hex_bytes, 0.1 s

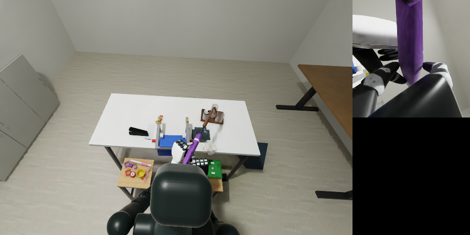R 101 814 395, -37 -29 88, 29 -94 -19, 33, tips 8 69 189, 24 122 187, 7 87 132, -14 98 127, -34 112 121. L 122 811 448, 88 -35 33, -43 -88 19, 29, tips 10 99 184, 1 136 195, 15 94 146, 37 102 140, 57 114 132. Camera 1134, 2 78 62, 100 -2 0

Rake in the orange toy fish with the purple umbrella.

7FC8027FE800800800D9F8008008008008008008008008008008008008008008008048007FD800800800E4F800800800800800800800800800800800800800800800
